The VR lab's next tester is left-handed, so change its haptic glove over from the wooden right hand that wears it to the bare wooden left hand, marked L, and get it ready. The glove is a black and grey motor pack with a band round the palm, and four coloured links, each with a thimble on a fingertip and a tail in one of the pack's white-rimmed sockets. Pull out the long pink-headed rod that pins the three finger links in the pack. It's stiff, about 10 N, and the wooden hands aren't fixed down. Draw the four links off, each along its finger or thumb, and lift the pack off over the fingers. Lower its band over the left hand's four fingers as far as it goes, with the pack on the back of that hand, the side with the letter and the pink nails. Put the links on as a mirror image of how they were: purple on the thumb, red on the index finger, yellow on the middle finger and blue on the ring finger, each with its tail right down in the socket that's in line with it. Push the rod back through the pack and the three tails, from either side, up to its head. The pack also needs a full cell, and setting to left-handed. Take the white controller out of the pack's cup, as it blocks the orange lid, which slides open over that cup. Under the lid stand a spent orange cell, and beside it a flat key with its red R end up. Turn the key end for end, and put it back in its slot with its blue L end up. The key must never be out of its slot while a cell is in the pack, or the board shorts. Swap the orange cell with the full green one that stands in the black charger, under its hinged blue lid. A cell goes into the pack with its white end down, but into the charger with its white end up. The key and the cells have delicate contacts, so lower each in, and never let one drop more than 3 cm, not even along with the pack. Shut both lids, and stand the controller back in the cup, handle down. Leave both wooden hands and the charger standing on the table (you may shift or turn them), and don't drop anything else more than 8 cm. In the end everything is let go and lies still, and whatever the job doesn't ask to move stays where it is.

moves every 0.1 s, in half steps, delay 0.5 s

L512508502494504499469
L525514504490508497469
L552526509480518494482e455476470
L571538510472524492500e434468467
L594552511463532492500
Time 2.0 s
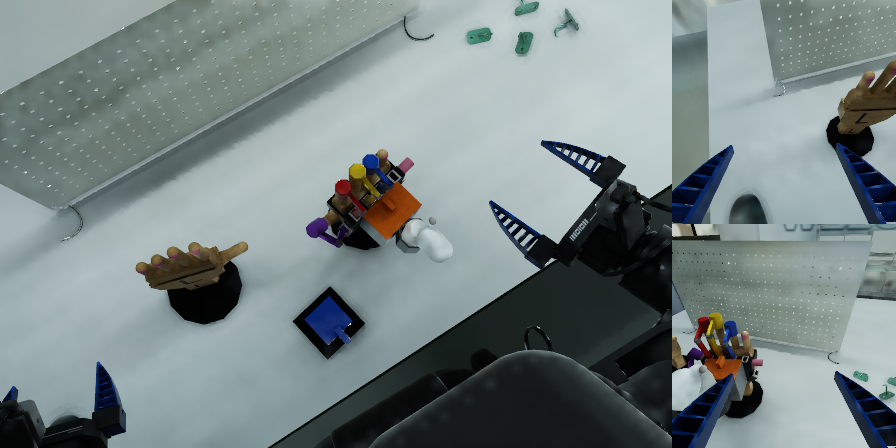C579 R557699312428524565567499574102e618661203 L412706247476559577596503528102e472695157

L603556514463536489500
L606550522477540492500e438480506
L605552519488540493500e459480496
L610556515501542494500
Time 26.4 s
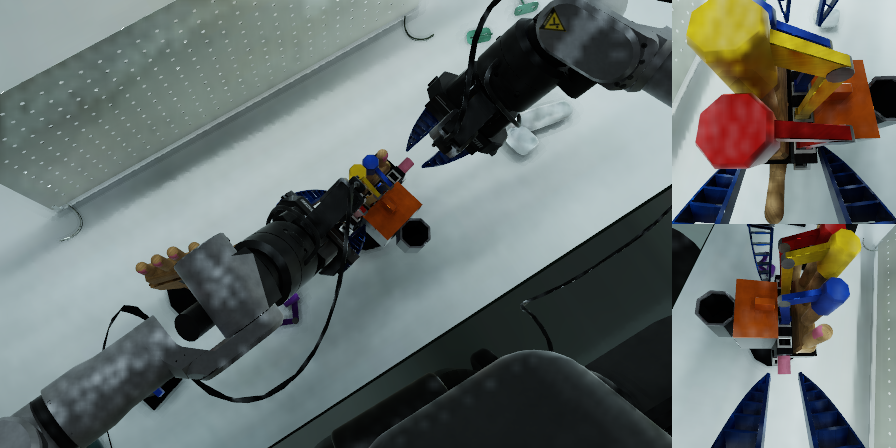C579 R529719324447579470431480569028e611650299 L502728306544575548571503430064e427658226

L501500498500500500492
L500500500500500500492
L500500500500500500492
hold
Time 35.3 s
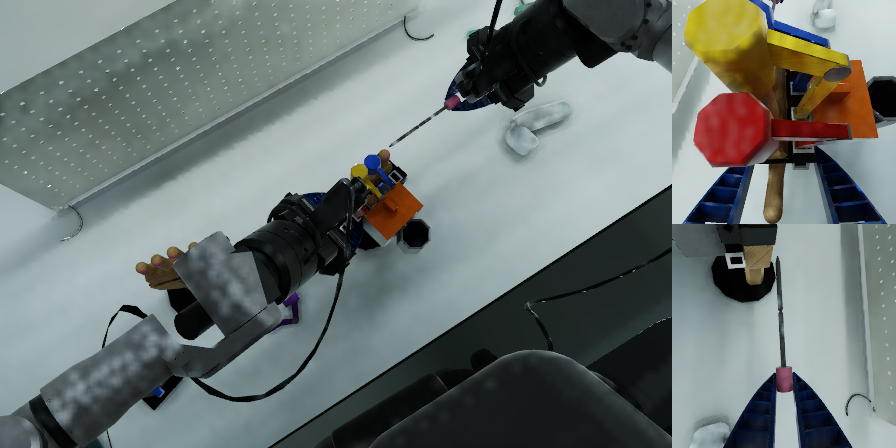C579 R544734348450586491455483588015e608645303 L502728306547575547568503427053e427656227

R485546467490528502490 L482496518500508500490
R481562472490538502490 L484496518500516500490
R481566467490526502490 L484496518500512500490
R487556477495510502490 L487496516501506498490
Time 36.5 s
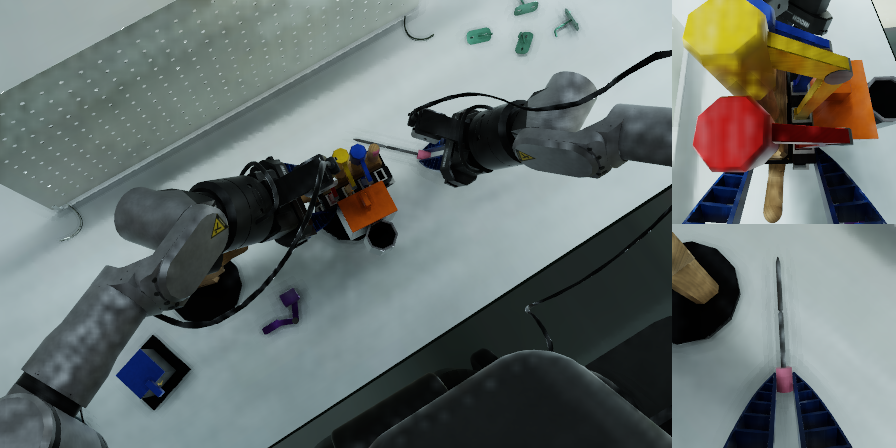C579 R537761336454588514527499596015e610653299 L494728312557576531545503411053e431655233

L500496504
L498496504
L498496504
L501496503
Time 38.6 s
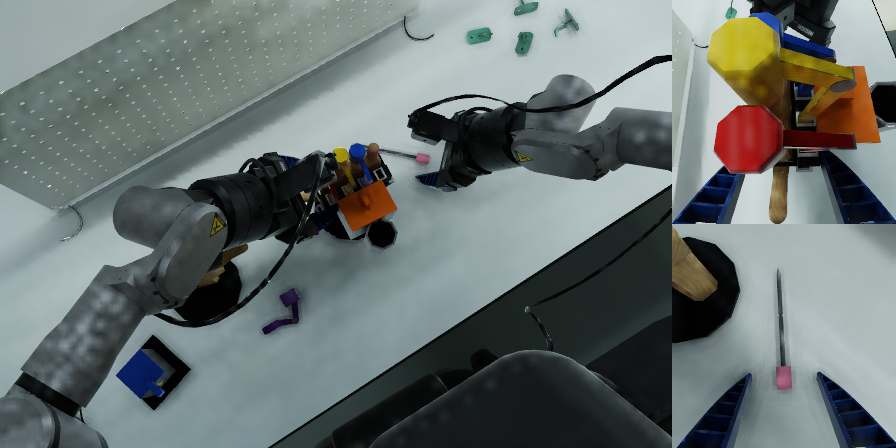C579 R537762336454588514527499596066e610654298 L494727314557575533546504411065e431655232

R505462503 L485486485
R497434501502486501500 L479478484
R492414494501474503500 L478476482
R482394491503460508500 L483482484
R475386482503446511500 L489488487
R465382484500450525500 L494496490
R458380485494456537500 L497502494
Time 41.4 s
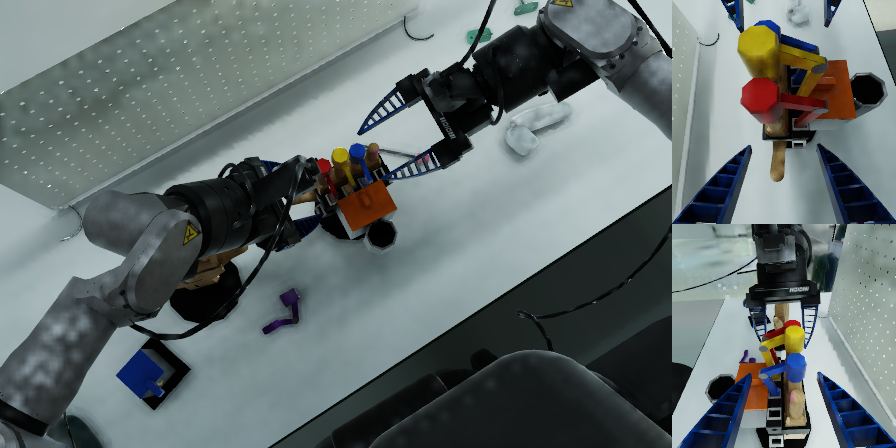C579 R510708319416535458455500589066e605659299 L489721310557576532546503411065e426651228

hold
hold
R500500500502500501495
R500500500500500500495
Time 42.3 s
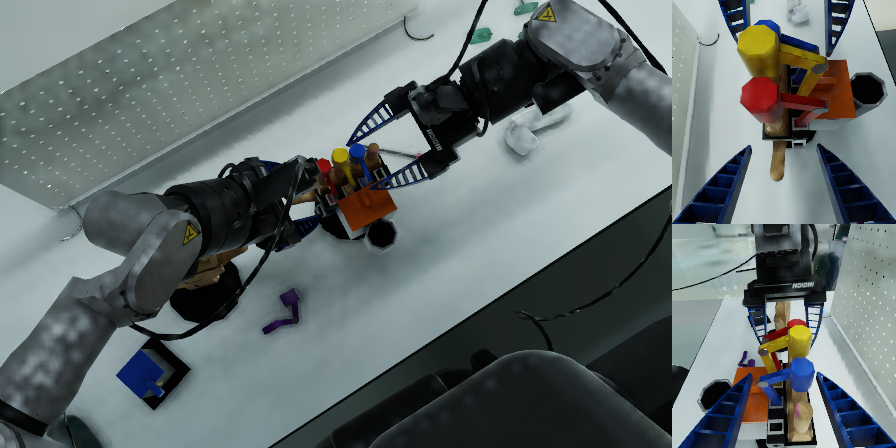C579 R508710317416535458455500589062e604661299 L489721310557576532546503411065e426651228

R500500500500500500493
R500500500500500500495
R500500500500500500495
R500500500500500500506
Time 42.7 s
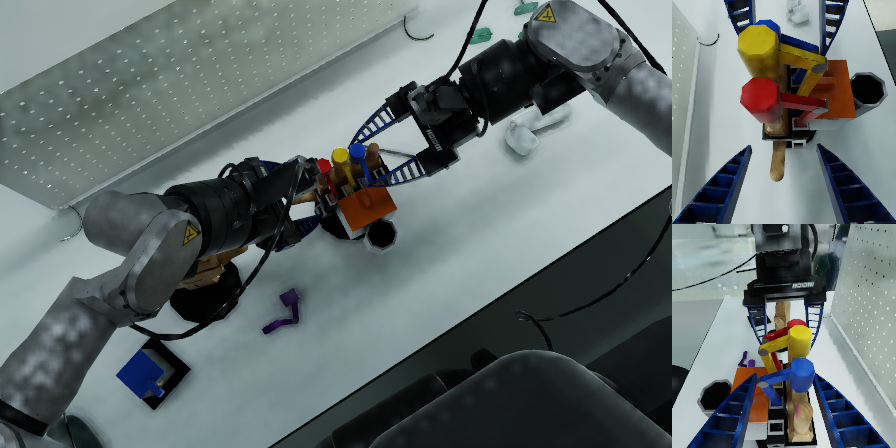C579 R508710317416535458455500589053e604661299 L489721310557576532546503411065e426651228

hold
hold
hold
R500498500 L499488488497502501492
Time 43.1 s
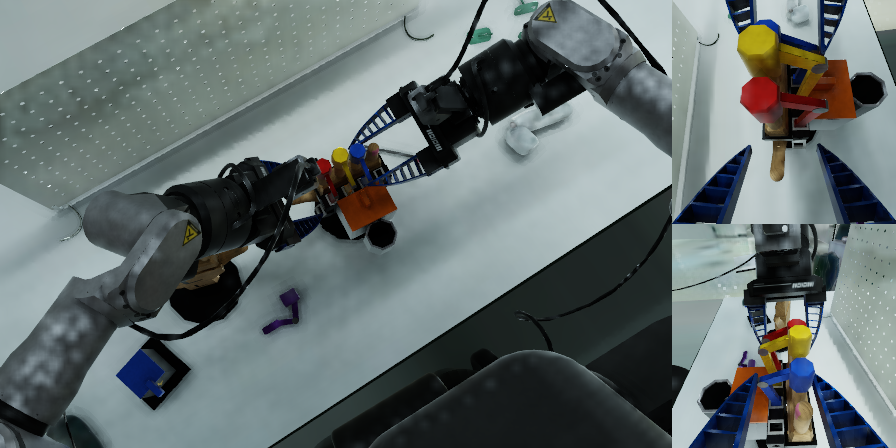C579 R508710317416535458455500589053e604661299 L489721310557576532546503411065e426650228

R500494500 L500476478496502500492
R500484500 L501450460494504499484
R502474501 L502432440491506500484
R502462501 L495424427492506498484
R504456502501500498500 L491424418492504498484
R521468511501500485500 L469454418496494495484
R536482521500500475500 L455478422500486491484e458492394
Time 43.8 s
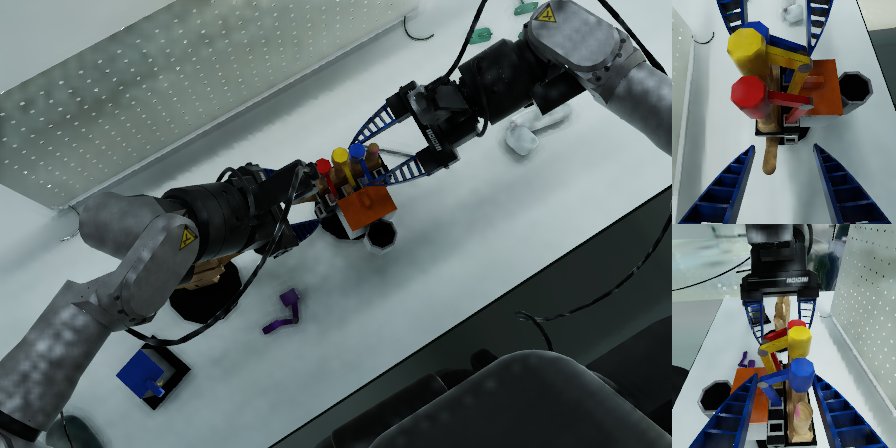C579 R508709317416535458455501589053e604660299 L489717304558577527544499410053e423647225

R565512536500502457500 L433516417500474487484e463506368
R583536548499504441500 L422534421505468487486
R596546558499504434500 L415548417505466487489
R597548560498504431500 L417546418504466484491
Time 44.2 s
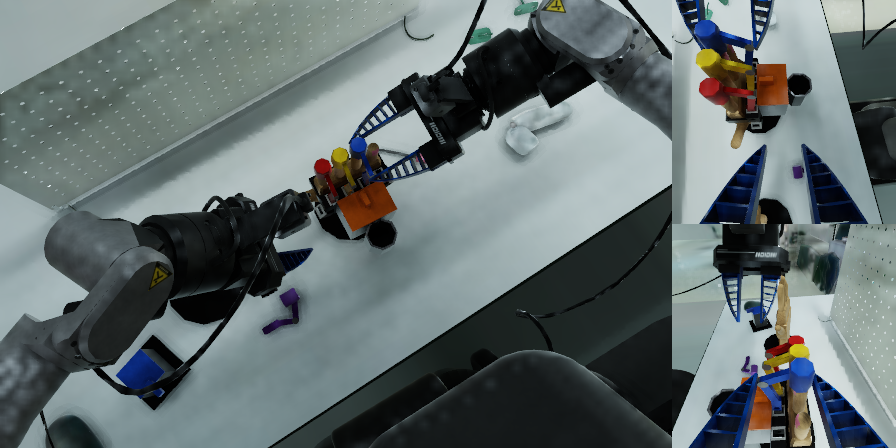C579 R509702317418538458456504590053e606654300 L486703288559577523543494410028e416640212

R592560557506508433500 L413548416501464485494
R581566552513510437500 L412550418503462486500
R573582541524512438500 L412550418504462484500e527492406
R563592535533512441500e484482509 L409552416501462485500e529502418
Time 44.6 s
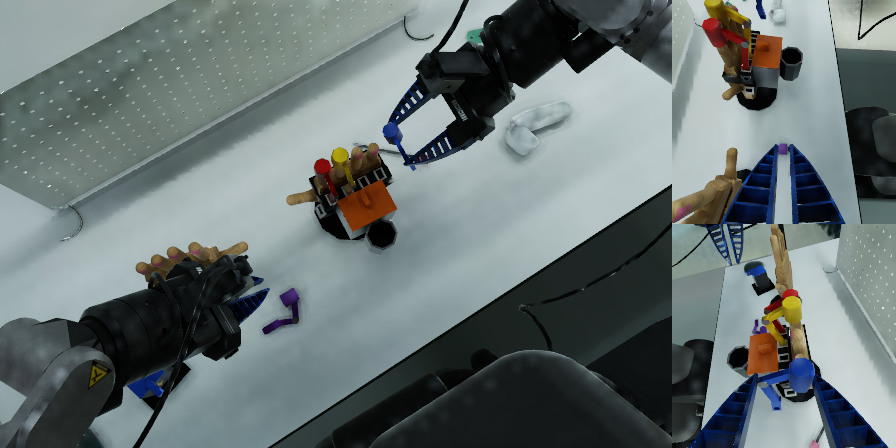C579 R526709325438566458462522590053e605645305 L471708272560570538559493420005e411637187

R544600519535506442500e467494512 L408552413501460485500
R537604515537504438500 L408554413501460485500
R509600500527500449500 L423564428504458493500
R501596494521500457500 L436574441504456502500
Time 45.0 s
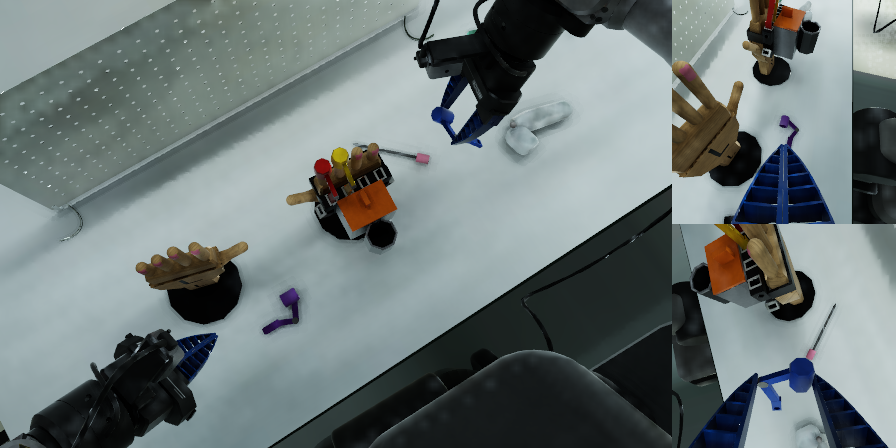C579 R544724337474592470485527595053e596641309 L454717256557561555575489435000e414634165

R501580498513502471500 L463582463502456513500
R498566495507500483500 L478586482500456521500
R504546502504502493500 L498562495501466516500
R504536497 L502542501500476513500e563560461
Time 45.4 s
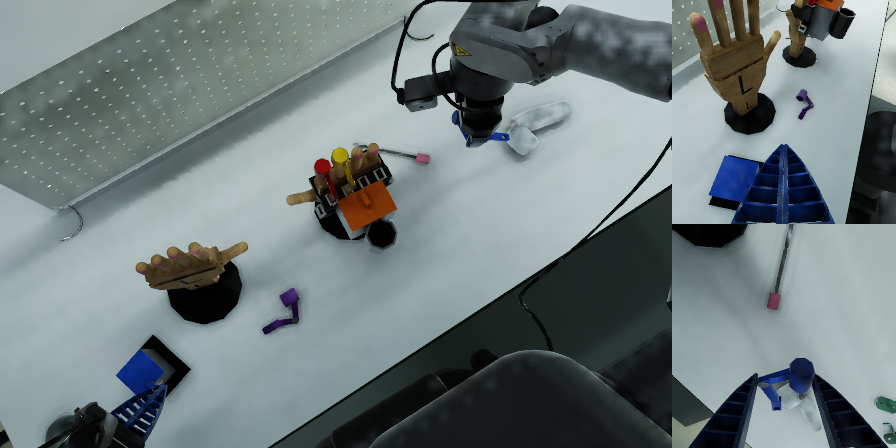C579 R552745341514599495497506600053e587644311 L437727240544555571589485457000e421638151

R504522500 L503518504501488507500
R504514497 L499504502
R503506499e494492503 L496500503
R503504499e495492504
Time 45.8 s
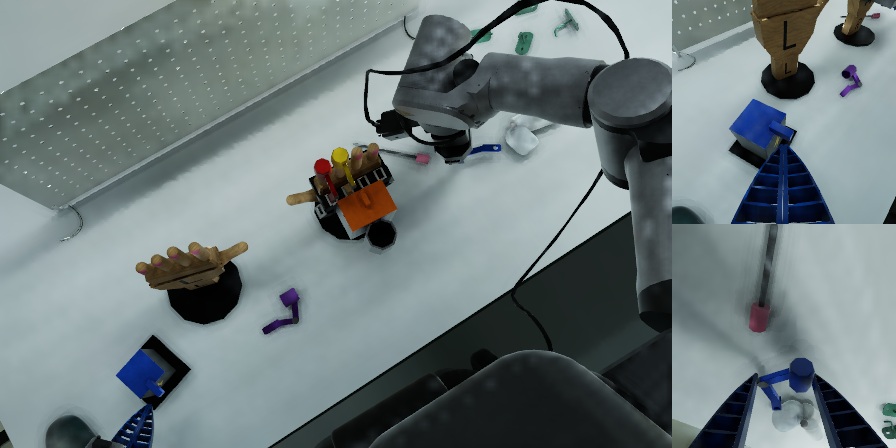C579 R552759341528596501498499600053e574653310 L432743235515558580599497483000e431650141

R504504500
R503504499
R503504499
R503504499
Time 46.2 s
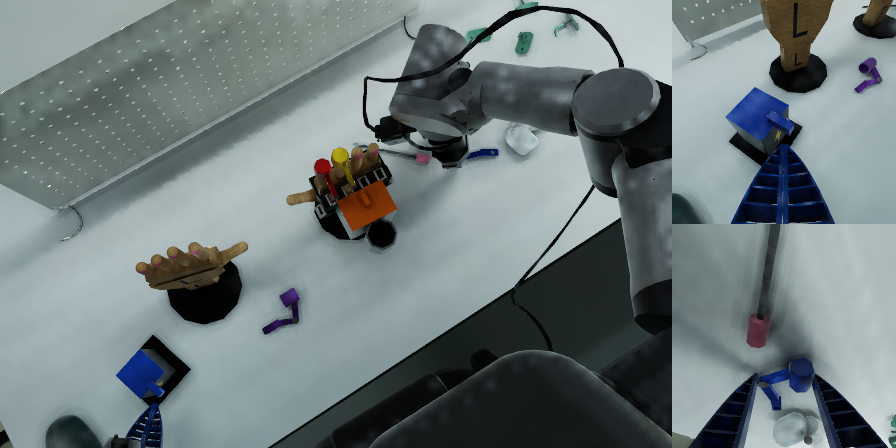C579 R552762341528596501499499600053e572655310 L432746235510558581599500488000e437655137

R503504499
R503504499
R503504499500498500514
R503504499500498500514
R503502499500500500509
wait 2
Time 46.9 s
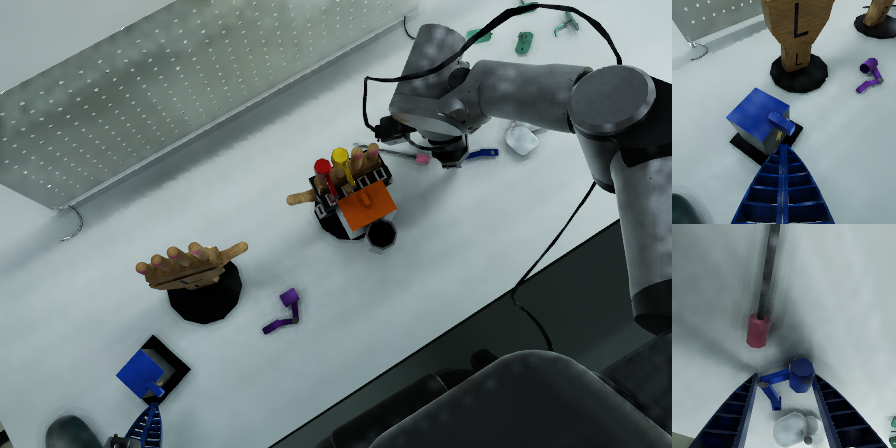C579 R552762341528596501499499600053e572654310 L432746236509558581599500488000e437655137

hold
hold
R504492502
R502484501
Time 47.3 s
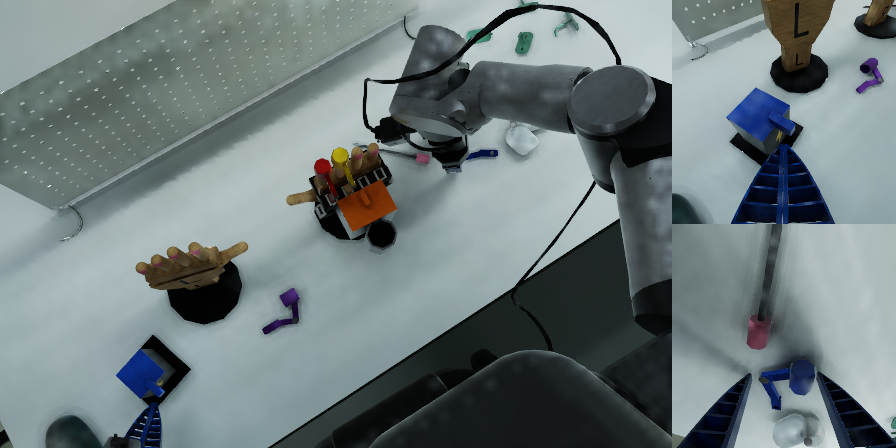C579 R552762341528596501498499600066e572654310 L432746236509558581599500488000e437656137

R497464501499500502500
R491446500499498506500
R475426500494494524500
R462416496491490538500
R447408497489488555500
R433408490484484569500
R432410487482486572500
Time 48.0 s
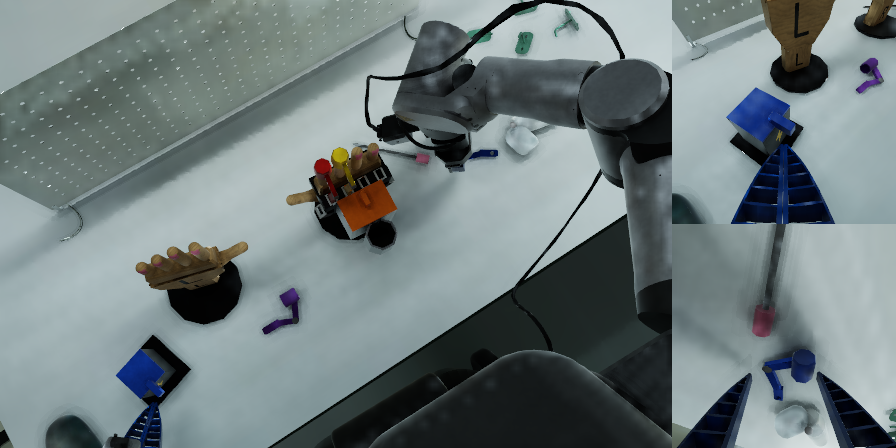C579 R552756340527596501498500600066e577649311 L432746236509558581599500488000e437656137

R430414483482488572500
R428416478484490573500
R430418474485490571500
R437420460482488569500
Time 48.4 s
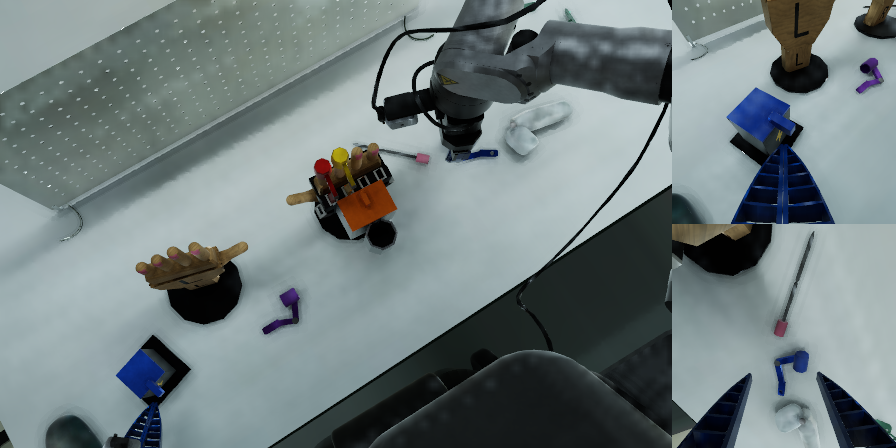C579 R540738338489599491486507599066e593640310 L432746236509558581599500488000e437656137

R440420450479486570500
R448428448479488566500
R453432448482488560500
R469452461487492543500
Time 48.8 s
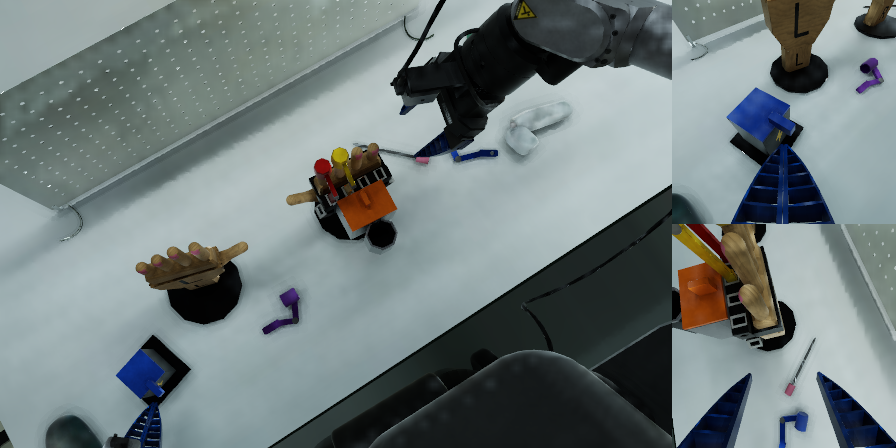C579 R523720332441577476470507595066e605639306 L432746236509558581599500488000e437656137

R477470474491494529500
R489486490497498514500
R495496497
hold
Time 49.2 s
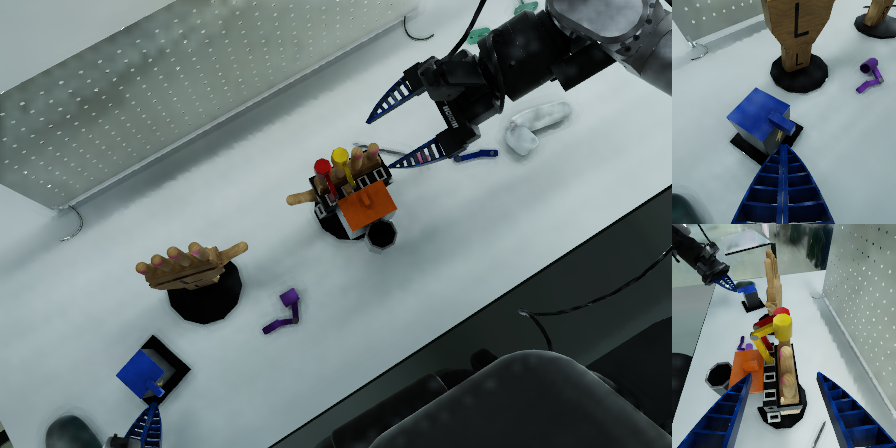C579 R512703321416537459457502590066e607648302 L432746236509558581599500488000e437656137

hold
hold
hold
hold
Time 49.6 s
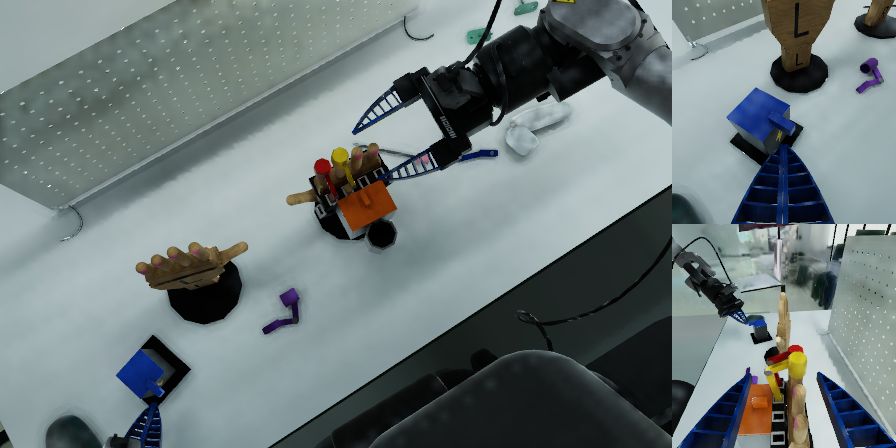C579 R509699318414525456455500589066e606654301 L432746236509558581599500488000e437656137

hold
R496504498
R491512495
R481522490
R474530484
R472526485
R473520486
R481510490
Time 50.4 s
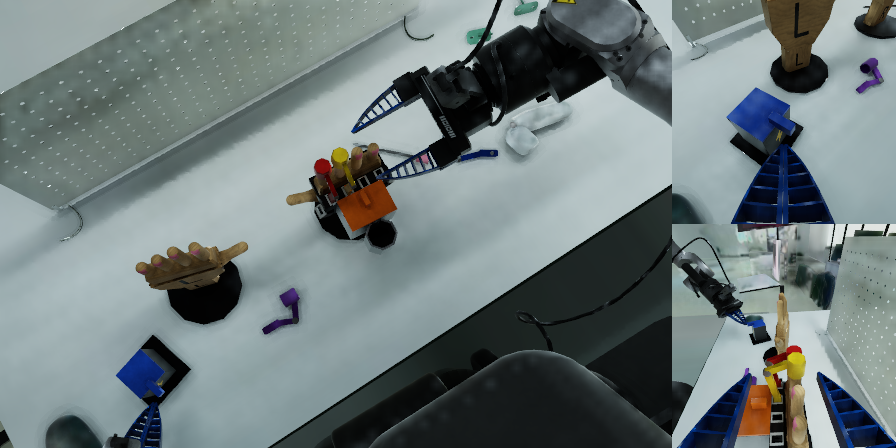C579 R509700318413525457456500590066e606655301 L432746236509558581599500488000e437656137

R487504491
R491500495
R496502495
hold
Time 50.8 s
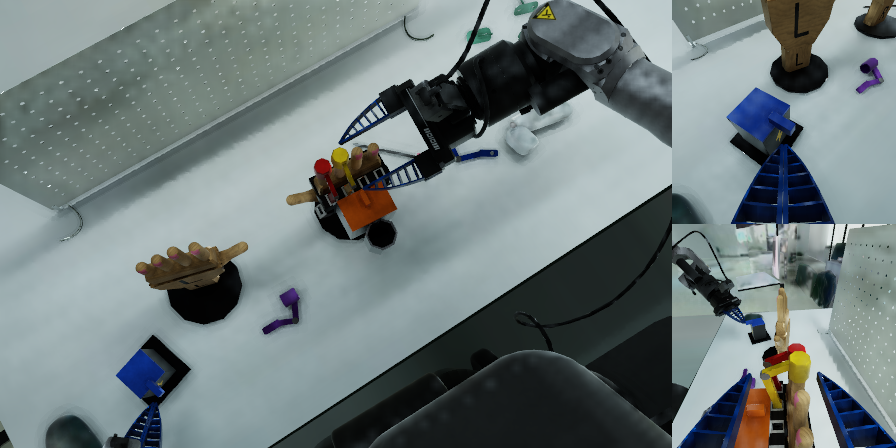C579 R504705315413525457456500590066e604658301 L432746236509558581599500488000e437656137

hold
hold
hold
hold
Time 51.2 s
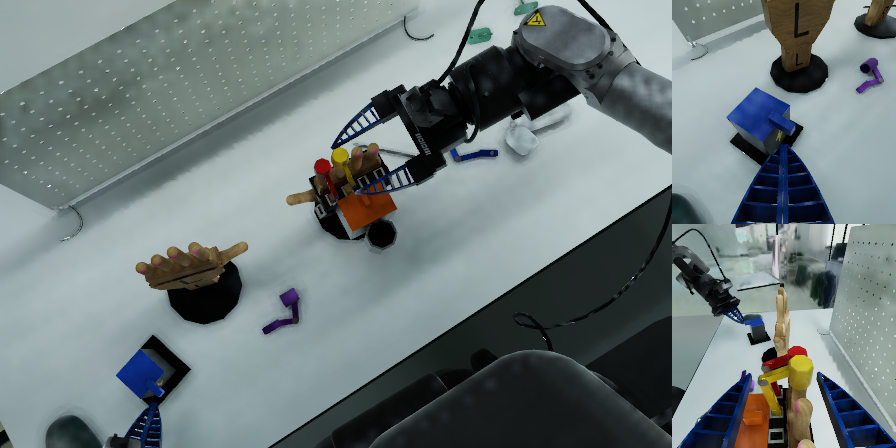C579 R502705314413525457456500590066e603659301 L432746236509558581599500488000e437656137

hold
R500500500499498502495
R499498502500500500495
R499498502500500500493
R500498500500500500493
R502500501500500500493
R500500500500500500493
R500500500500500500493
R500500500500500500493
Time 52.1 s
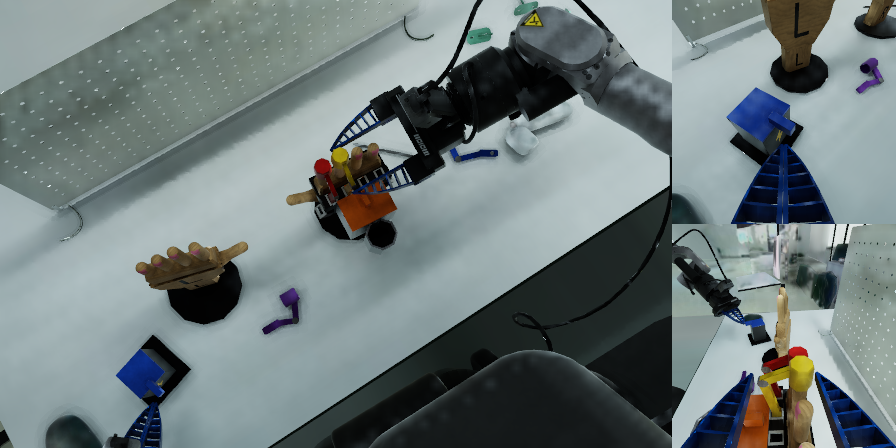C579 R502705314414525456455500589060e602659301 L432746236509558581599500488000e437656137

R500500500500500500495
R500500500500500500495
R500500500500500500506
hold
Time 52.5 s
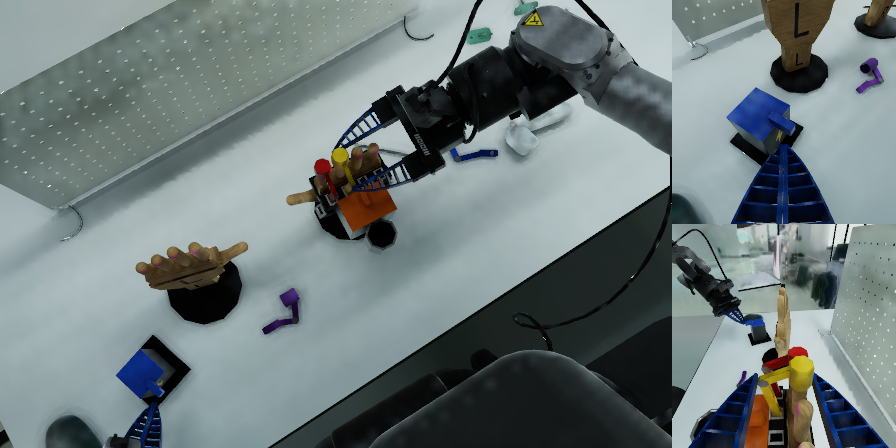C579 R502705314413525456455500589053e602659301 L432746236509558581599500488000e437656137

hold
hold
R500496500
R500494500
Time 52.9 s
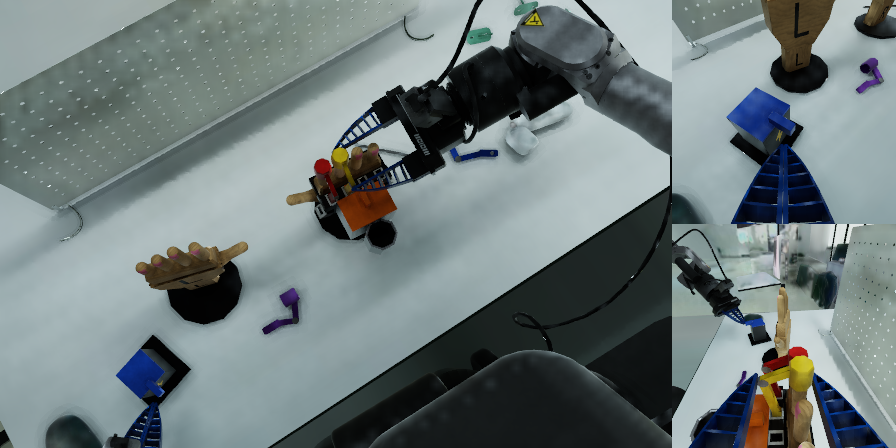C579 R502705314413525456455500589053e602659301 L432746236509558581599500488000e437656137

R500482500
R500474500
R503460499
R504452500
R523458508507498488500
R543470518513498475500
R574488532525496461500
R596506537532494451500
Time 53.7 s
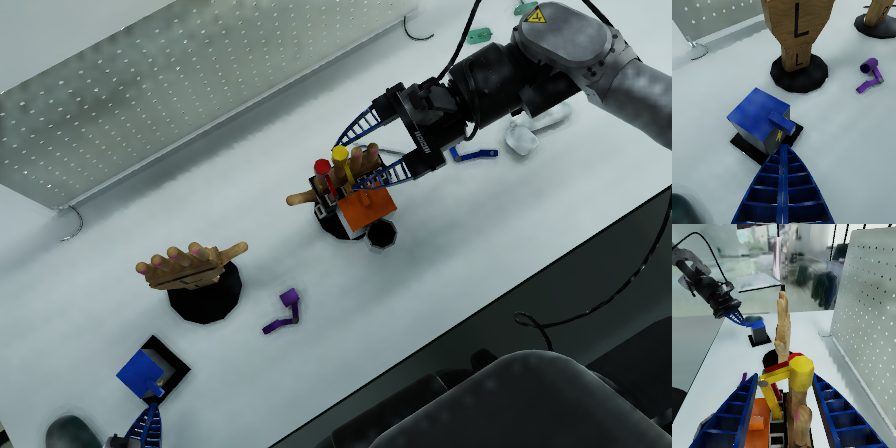C579 R502701314414525456455500589053e604655301 L432746236509558581599500488000e437656137

R597524547535492451500
R586540552533490454500
R563564560530490464500
R545578569529490470500
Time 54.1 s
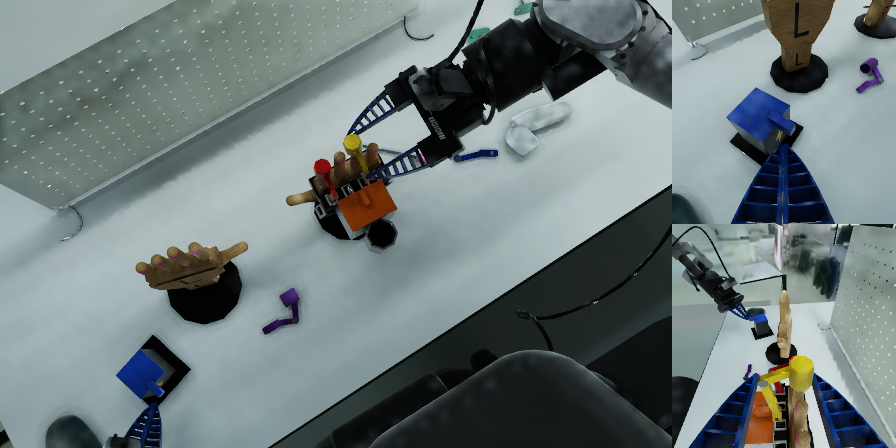C579 R511696317420543458454500589053e609645302 L432746236509558581599500488000e437656137

R534592568528490472500
R528592567528488472500
R527596569532484465500
R524598571533482459500e434540522
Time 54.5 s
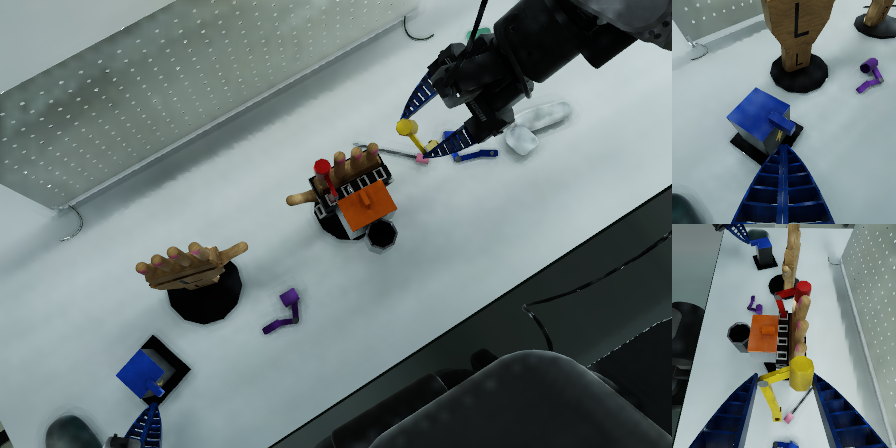C579 R529706328442575469447495585053e610634304 L432746236509558581599500488000e437656137

R520596569536482453500e421544522
R519596567536482449500
R514590555530482455500
R511586544526484464500
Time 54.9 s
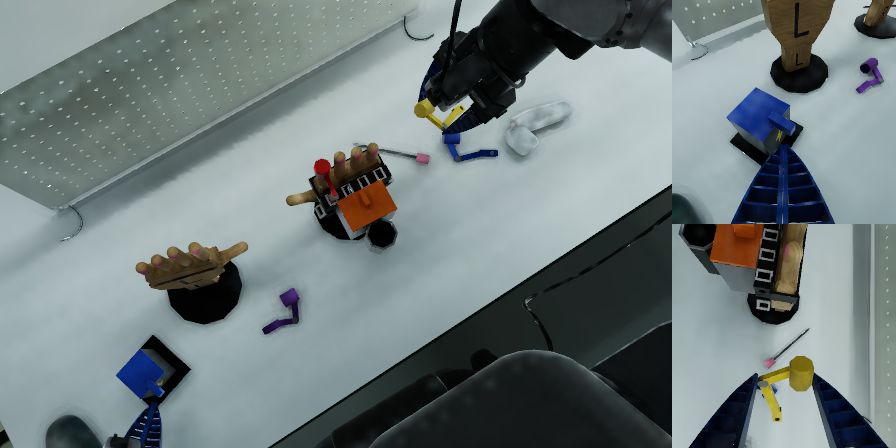C579 R537726343465592484437490577053e601639307 L432746236509558581599500488000e437656137

R510574528517490477500
R505564512507496488500
R503546506503500495500
R503536499
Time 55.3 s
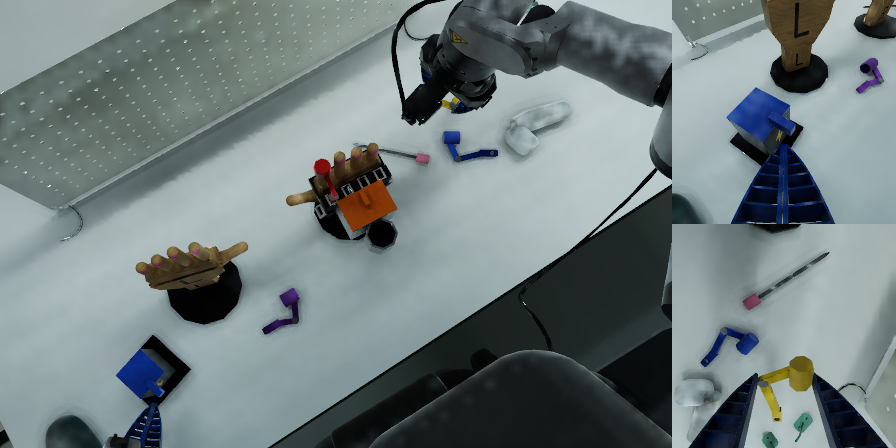C579 R543746358500600507425496566053e585648310 L432746236509558581599500488000e437656137

R504520500
R505512498
R503506499
R501504498
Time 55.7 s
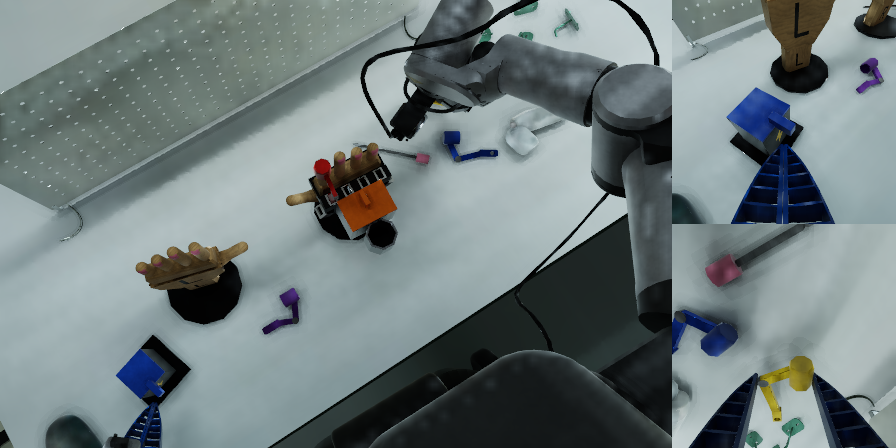C579 R544759362511598515422499562053e574655310 L432746236509558581599500488000e437656137

R502504496
R502504496
R502504496
R502504496
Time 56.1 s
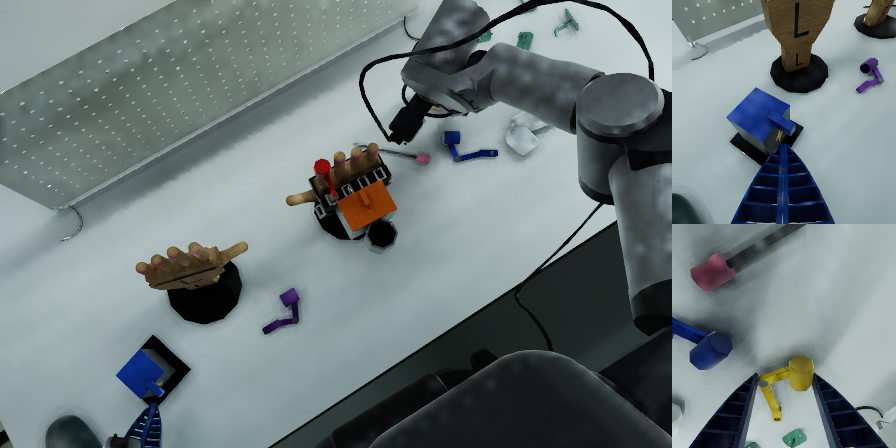C579 R544761363511598515422499563053e572657309 L432746236509558581599500488000e437656137

R502504496
R502504496
R502504496500500500514
R502504496500500500514
R504502497498500499509
R503502499
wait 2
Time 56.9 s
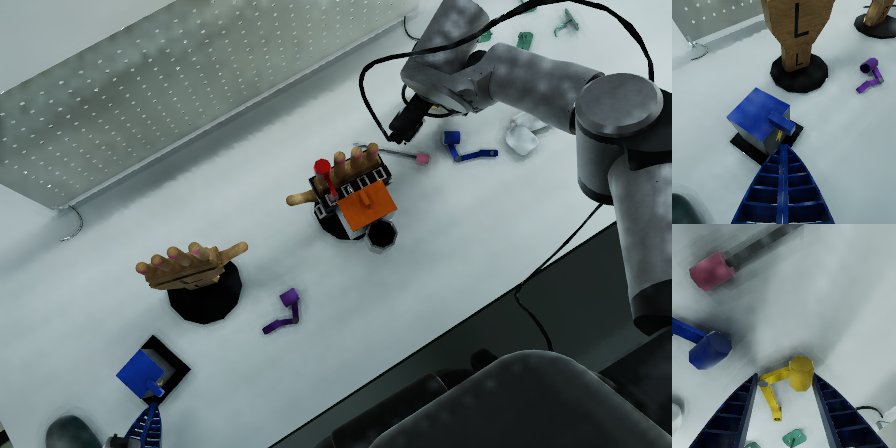C579 R544762362511598516422499563057e572658309 L432746236509558581599500488000e437656137

hold
R500492500
R499484502
R498462499498502504500
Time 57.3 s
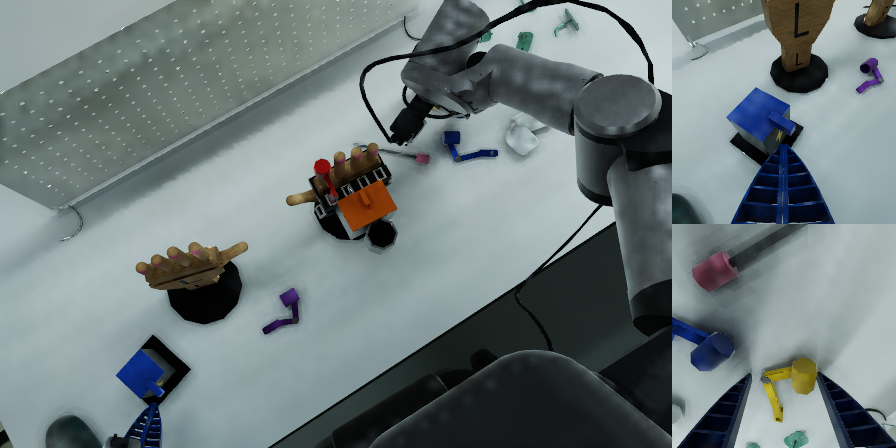C579 R544762362512598515422500562066e572658309 L432746236509558581599500488000e437656137

R494444495497502505500
R481426481490504515500
R467418464481506524500
R455410452472508535500
R444408439465512545500
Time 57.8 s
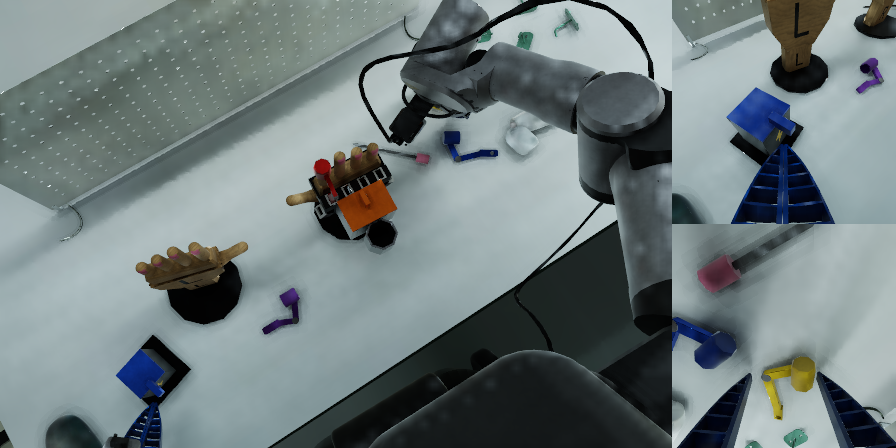C579 R544759361511598514422500563066e574655309 L432746236509558581599500489000e437656137

R445410433461516547500
R446412431461518547500
R444414430460520549500
R445416428458520550500
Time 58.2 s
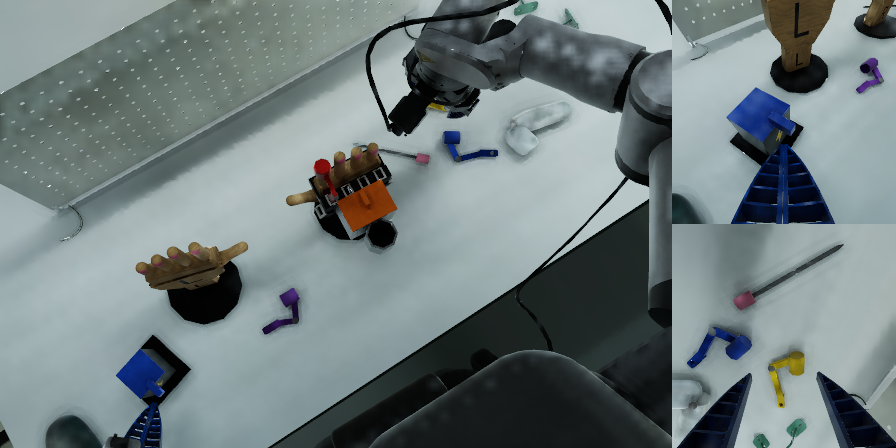C579 R537743353494600499425496566066e583648311 L432746236509558581599500489000e437656137

R444420425458520550500
R443424425458520550500
R445436428461516547500
R450444433463514544500
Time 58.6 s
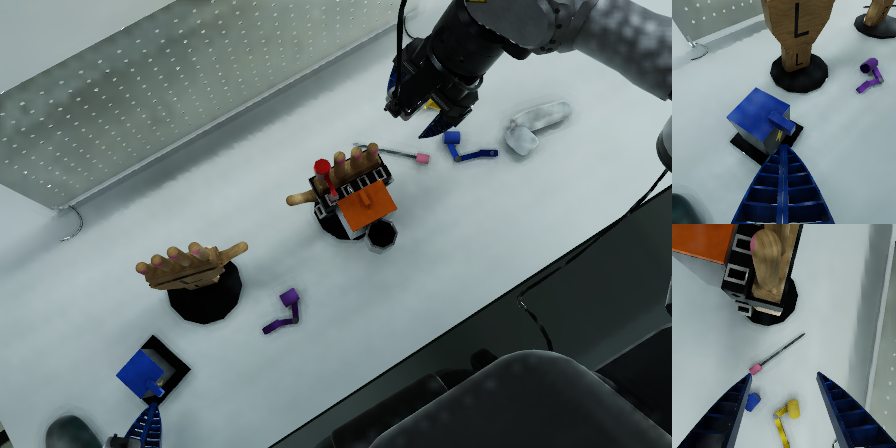C579 R523724338457587474436492577066e594645309 L432746236509558581599500489000e437656137

R462462448473510531500
R476476465483506520500
R488488485493504510500
R498498495
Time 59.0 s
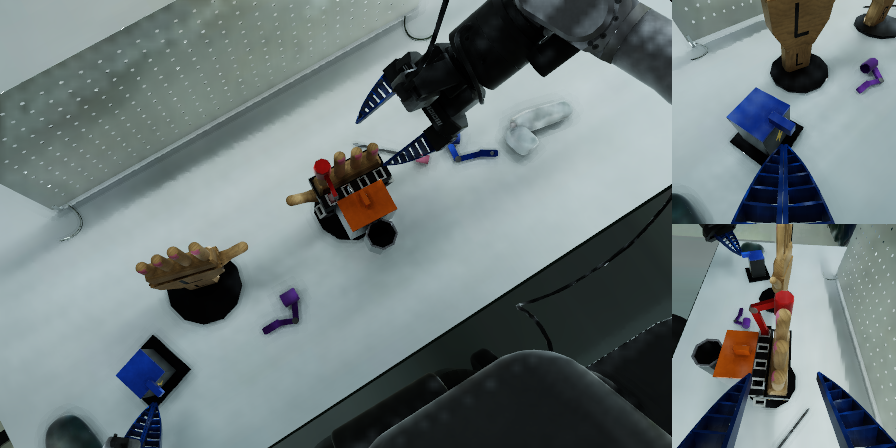C579 R509707322426554460450495586066e603649304 L432746236509558581599500489000e437656137

hold
hold
hold
R496506498
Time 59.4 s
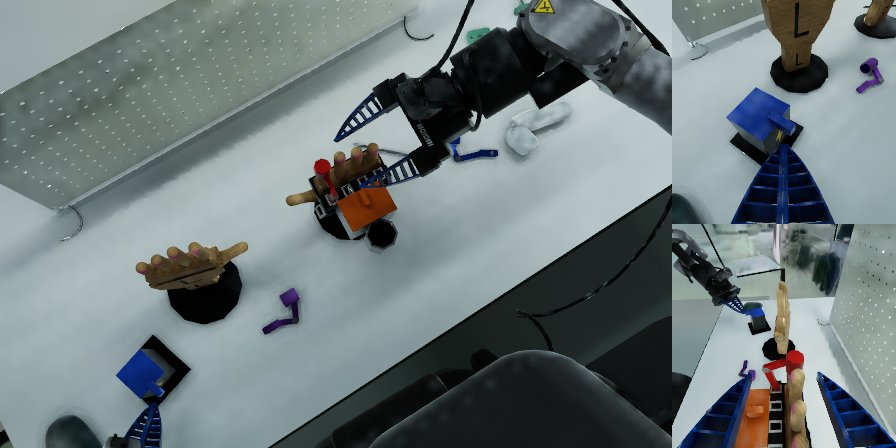C579 R503701315416535458455500589066e606655301 L432746236509558581599500489000e437656137

R491514495
R481526488497498501500
R476532485
R474528484
R473522486
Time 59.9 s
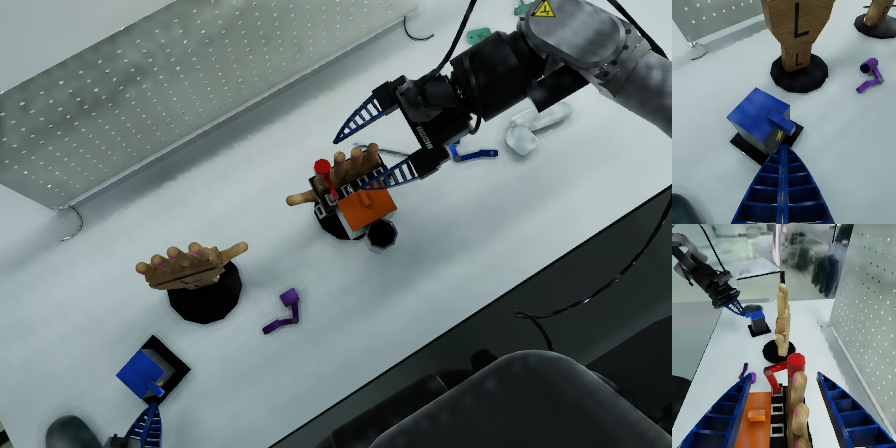C579 R503701315416535458455499589066e606656300 L432746236509558581599500489000e437656137

R481512490
R488506493
R495502497
R496502498
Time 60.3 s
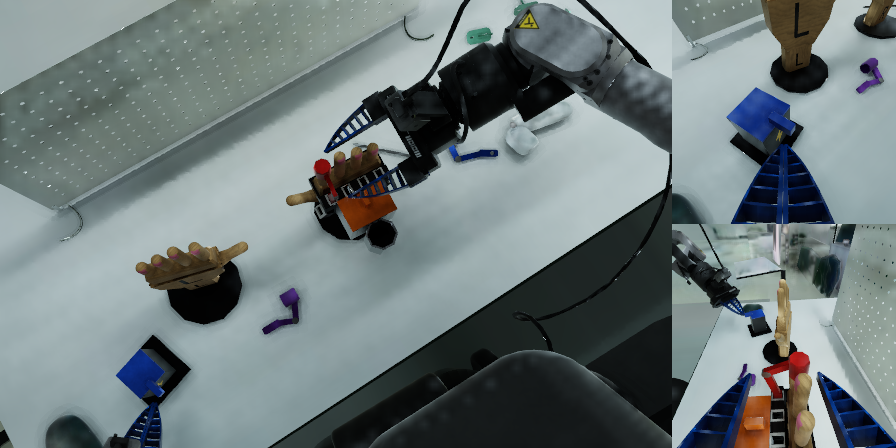C579 R499706312416534457455501589066e603659300 L432746236509558581599500489000e437656137

hold
hold
R498500499500498500495
R498500499500498500495
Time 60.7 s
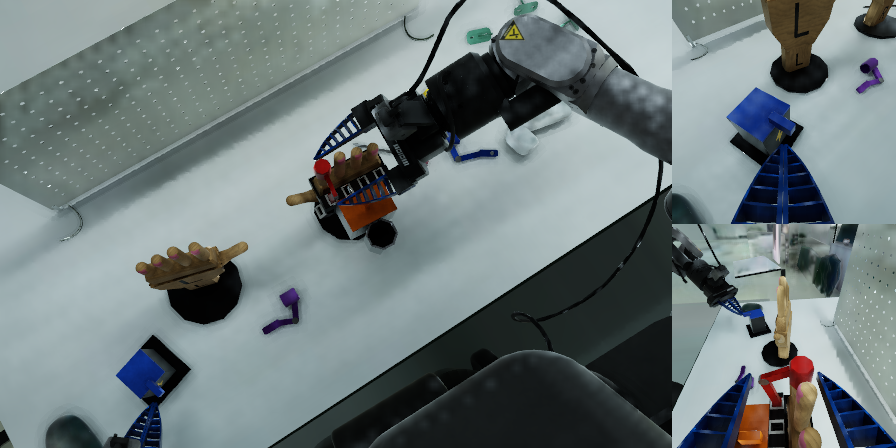C579 R497708311416534457455500589066e602661300 L432746236509558581599500489000e437656137

R498500499500498500493
R501502498501500498493
R500502500501500498493
R501502498500500500493
R500502500500500500493
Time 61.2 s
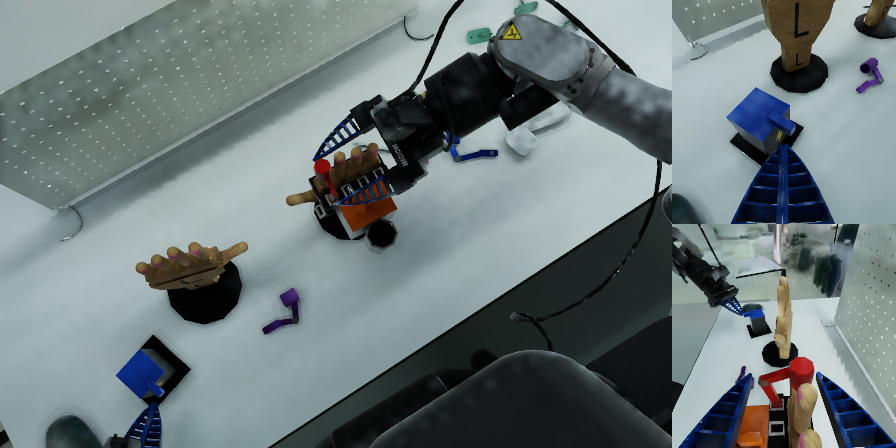C579 R496708311416534457454501589062e601661300 L432746236509558581599500489000e437656137

R500500500500500500493
R500500500500500500495
R500500500500500500495
R500500500500500500506
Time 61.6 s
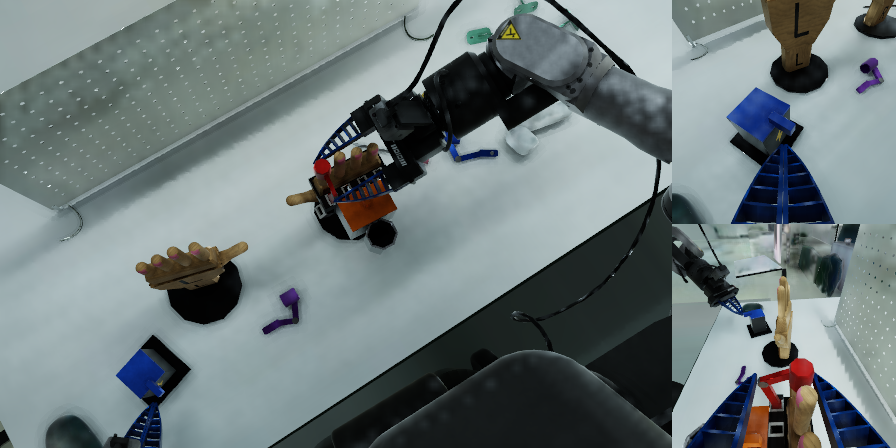C579 R496708311417534457454501589053e601661301 L432746236509558581599500489000e437656137

hold
hold
hold
R500498500
